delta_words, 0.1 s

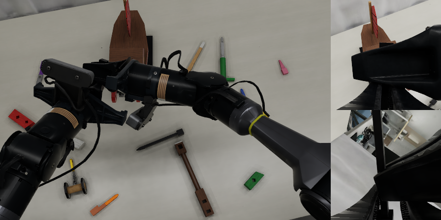R -134 618 296, -95 12 27, -25 -82 -51, 22. L -128 628 271, 25 61 75, 95 1 -32, 9. Camera 904, 0 94 33, 100 0 0

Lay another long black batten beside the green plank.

R left 6 up 6 near 13 ccw 2 tipleft 1 close 2 L right 9 down 1 away 4 tipaway 1 cw 1 close 9
